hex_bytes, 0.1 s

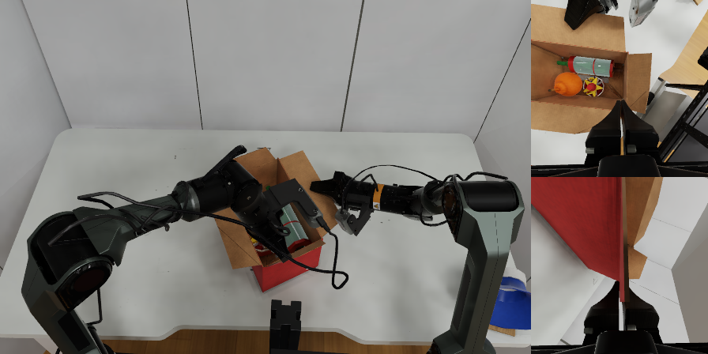R 115 843 628, -87 28 39, -37 -92 -16, 3. L 17 789 469, 27 95 15, 48 0 -88, 0. Camera 980, 0 79 62, 100 0 0

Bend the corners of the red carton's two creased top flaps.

800800800800800800FFF7D689A7C380682A7EBFFF
